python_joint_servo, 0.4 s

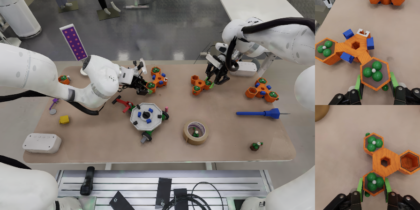R joints 0 25 5 -99 27 109 -126, 586 -263 41, -26 44 -86, 87 49 -1, 41. L joints -145 -35 115 -127 -27 172 83, 565 61 35, 22 -67 -71, -95 -31 0, 53. Camera -10 -1 721, 56 2 -83, 0 -100 -2
right.servo_j([-0.006, 0.440, 0.080, -1.733, 0.463, 1.898, -2.206])
right.gripper.move(0.041)
left.servo_j([-2.524, -0.618, 2.008, -2.217, -0.477, 3.008, 1.440])
left.gripper.move(0.053)

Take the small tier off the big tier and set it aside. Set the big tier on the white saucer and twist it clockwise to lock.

right.servo_j([-0.009, 0.442, 0.080, -1.733, 0.469, 1.898, -2.212])
right.gripper.move(0.007)
left.gripper.move(0.013)
